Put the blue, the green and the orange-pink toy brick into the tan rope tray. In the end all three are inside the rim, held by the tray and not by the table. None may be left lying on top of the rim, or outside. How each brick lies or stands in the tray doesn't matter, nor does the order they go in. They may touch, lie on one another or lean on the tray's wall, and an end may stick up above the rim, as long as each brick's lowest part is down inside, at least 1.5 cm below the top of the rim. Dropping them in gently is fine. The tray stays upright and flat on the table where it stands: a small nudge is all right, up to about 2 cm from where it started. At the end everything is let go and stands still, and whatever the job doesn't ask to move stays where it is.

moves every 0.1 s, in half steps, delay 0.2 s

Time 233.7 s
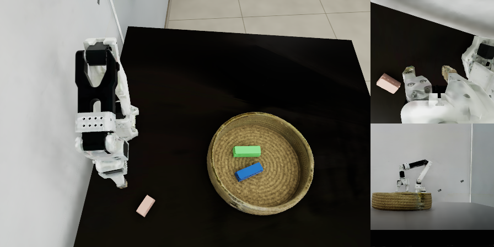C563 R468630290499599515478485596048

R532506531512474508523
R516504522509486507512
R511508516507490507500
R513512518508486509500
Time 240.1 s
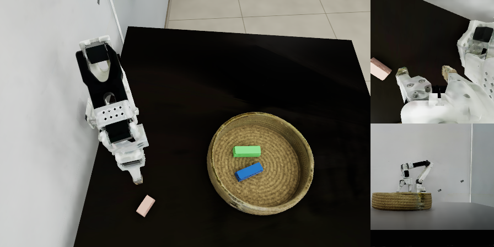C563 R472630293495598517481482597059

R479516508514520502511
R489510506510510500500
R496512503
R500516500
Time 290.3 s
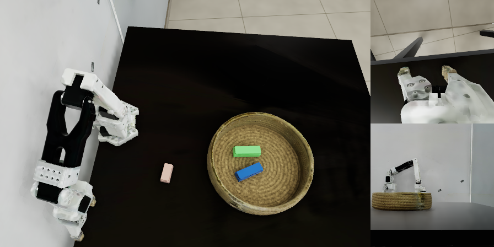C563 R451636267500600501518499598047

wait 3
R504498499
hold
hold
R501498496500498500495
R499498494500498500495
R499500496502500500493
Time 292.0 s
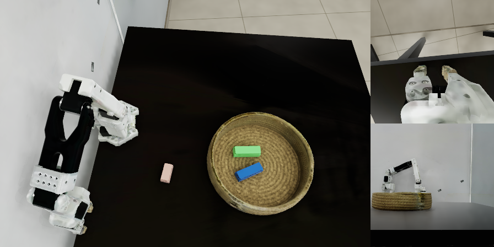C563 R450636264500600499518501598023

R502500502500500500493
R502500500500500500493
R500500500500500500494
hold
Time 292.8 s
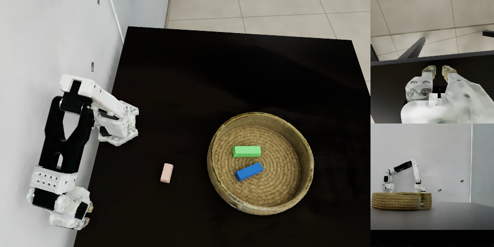C563 R450636264500600500518500598009

R506480511508514499500
R510478521512522498506
R512476524512526498506
R515482530514528500527
R516486534516528499524
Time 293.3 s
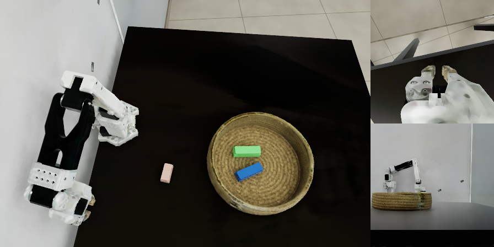C563 R451633268502600507531492595012

R517490538518528501538
R515492538519528503526
R515496538519528503538
R515500538519528505526
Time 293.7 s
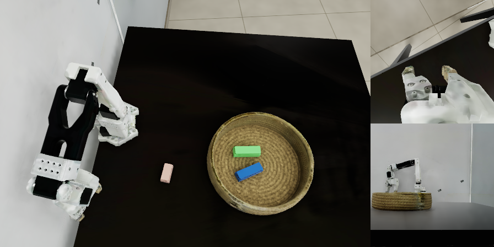C563 R454630273504599516549484586044

R514502536519526505523
R514504536519524507511
R511510530517520505506
R509512527515516505500
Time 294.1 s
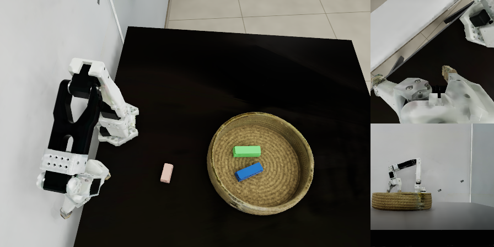C563 R457630282506595529568475569086

R504508513507510503500
R503512506
R502516502
R502514500
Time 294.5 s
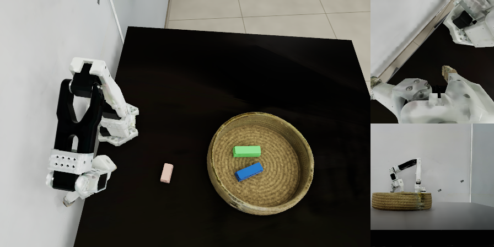C563 R458631287507593537575471559089

R502516500
R502516502
R501512504
R500510502
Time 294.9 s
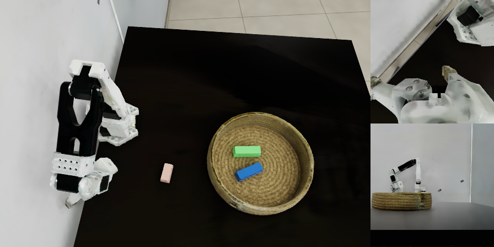C563 R458634286506593536575472559089

R502512500
R502508500
hold
hold
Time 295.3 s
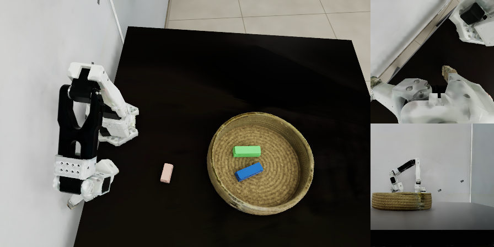C563 R458637286506593536575472559089

hold
R497500496486502502488
R492498489470506505488
R489494486465508506479
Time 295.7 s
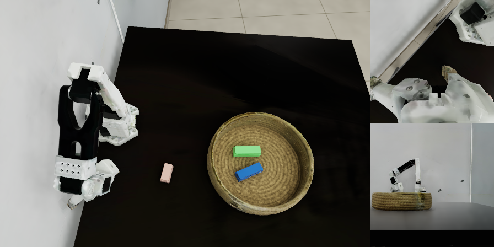C563 R458637286506593535575473560088

R488496488467508506486
R491498493482506503491
R491496493482506503486
R488496490473508507487
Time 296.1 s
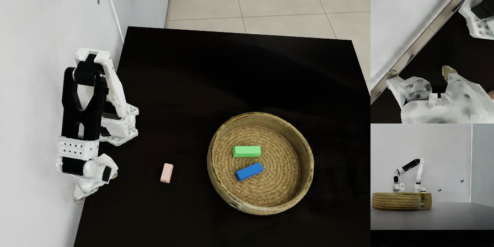C563 R457637284503599515578488562068

R491498495481506505492
R489498498494506501486
R486498492498508500487
R489500494500508500491
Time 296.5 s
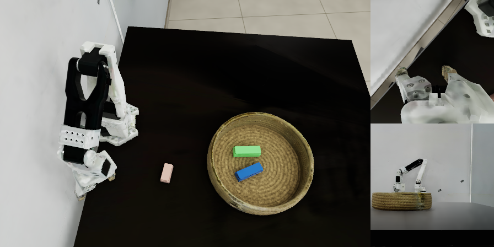C563 R456636282500600501579499561054

R493498497
R496498499
hold
hold
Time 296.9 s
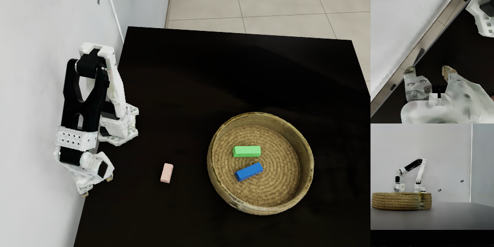C563 R454636282501600502581498558042

hold
hold
hold
hold
hold
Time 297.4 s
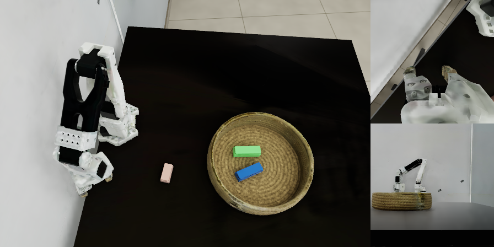C563 R454636282500600502582499558042

R497500496498500500495
R497500496498502500495
R495498497500502500493
R493498495500502500493
R497500496500502500493
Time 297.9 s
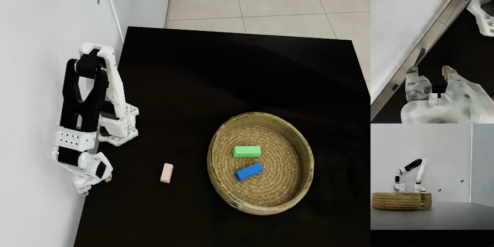C563 R454636282500600501582499557037

R500500498500500500493
R500500500500500500493
R500500500500500500493
R500500502500498500493
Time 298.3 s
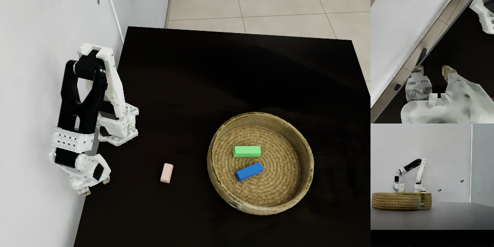C563 R453636281500600501583499555029

R500500500500498500493
R500500500500500500493
R500500500500500500493
R500500502500498500493
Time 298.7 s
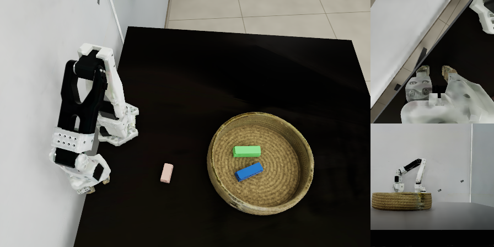C563 R453636281500600501583499555019

R500502502500498500494
hold
hold
hold
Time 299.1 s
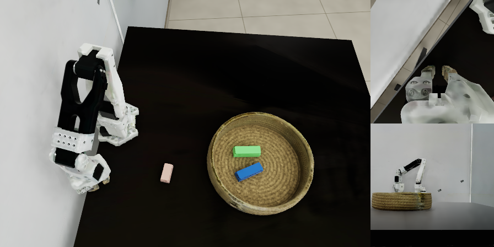C563 R453636281500600501583499555011

hold
R505484505506504499500
R508466511513510496500
R516454520520516497536
R524450530526520497536
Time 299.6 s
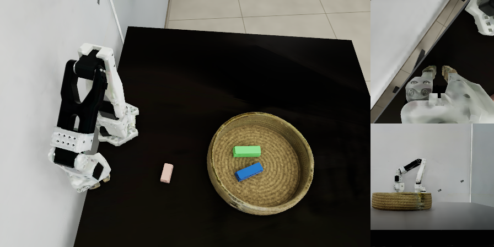C563 R453634282501600505585496553009

R527470536530518499540
R525490538531516503532
R519514529525512502521
R511528514514506502509
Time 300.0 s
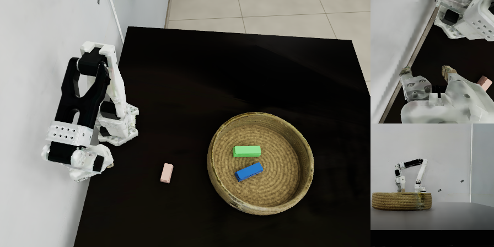C563 R456627288505598521591487539048

R506528511513504502500
R505522507506500501500
R505520503
R502516502
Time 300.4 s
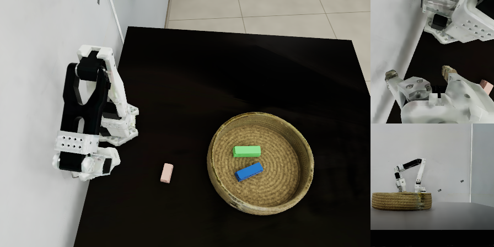C563 R459631291505595532594485530068

R502514502
R503514504
R503512504
R502512502
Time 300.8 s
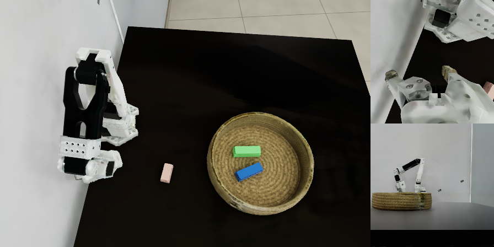C563 R459634291505594532594485530068

R502512502
R503506504
hold
hold
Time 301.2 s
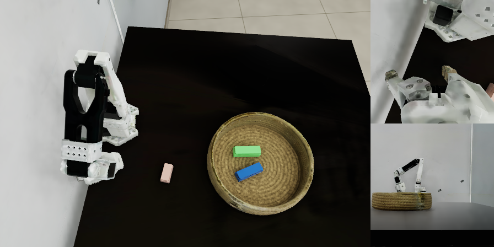C563 R459636291505594533594485530068

hold
R498500498492502501492
R493500493482508503492
R488498492478510504484
R487498494478512504488
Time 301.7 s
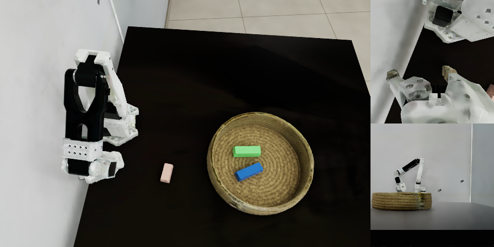C563 R459636292505595530594486530065

R487498494479512506484
R487496496479512506489
R491498497487508504493
hold
